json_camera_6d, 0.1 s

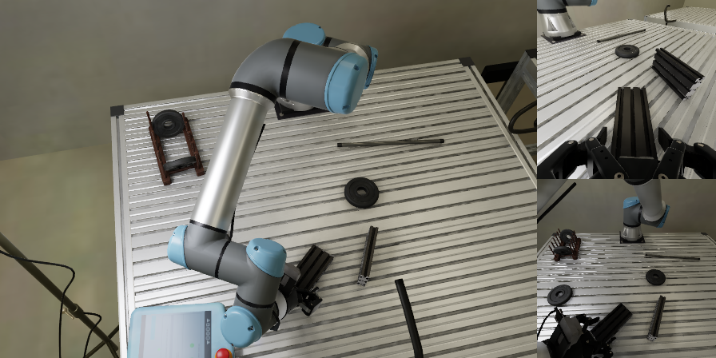R 79 244 1166, 42 -9 90, 80 50 -33, 80. Camera 1126, 0 -55 -84
{"arm": {"position": [0.079, 0.244, 1.166], "rotation": [0.421, -0.860, -0.287, 0.802, 0.501, -0.326], "gripper": 0.080}}

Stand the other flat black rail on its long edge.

{"arm": {"position": [0.081, 0.243, 1.168], "rotation": [0.426, -0.858, -0.288, 0.797, 0.506, -0.329], "gripper": 0.050}}
